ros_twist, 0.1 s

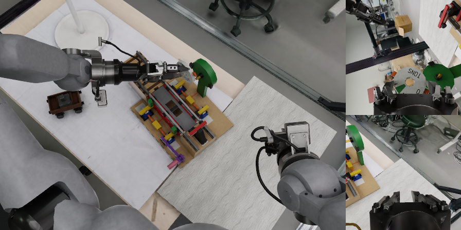R 469 -5 246, 55 29 -78, 67 -71 21, 24. L 442 293 256, 71 -68 -20, 6 34 -94, 70. Camera 91 35 1016, 29 24 -93, 64 -77 0

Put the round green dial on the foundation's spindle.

right_twist: {linear: {x: 0.000, y: 0.000, z: 0.000}, angular: {x: 0.00, y: 0.00, z: 0.00}}
right_gripper: {position: 0.025}
left_twist: {linear: {x: 0.000, y: 0.003, z: -0.015}, angular: {x: 0.00, y: 0.00, z: 0.00}}
left_gripper: {position: 0.028}
